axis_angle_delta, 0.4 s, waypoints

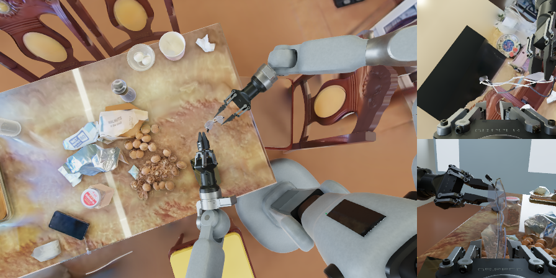R 519 63 229, -2 97 -23, 100 2 3, 34. L 512 149 274, 84 -53 3, -29 -50 -81, 19. Camera 427 191 1102, 7 -6 -100, -65 -76 0

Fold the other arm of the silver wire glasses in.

right position: -0.7 1.3 -0.5; rotation: -0.59 -0.67 0.45 4.0; gripper: 0.0
left position: -0.6 2.2 0.2; rotation: 0.15 -0.89 0.42 0.1; gripper: 5.1
